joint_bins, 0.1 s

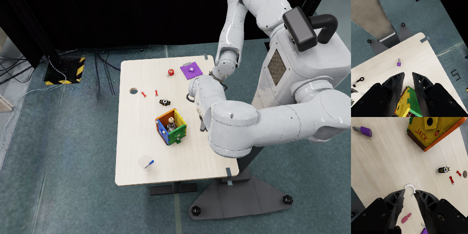R joints -49 -12 -10 -136 46 48 -28, 224 -222 85, 37 4 -93, 84 -44 31, 27. L joints -16 -79 38 -109 1 -30 -57, 238 21 174, -18 14 -97, 49 87 3, 17. Camera 428 470 1071, -4 -50 -86, -100 9 0

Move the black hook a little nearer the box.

131 124 131 130 137 141 131 84 136 127 132 131 138 126 133 55
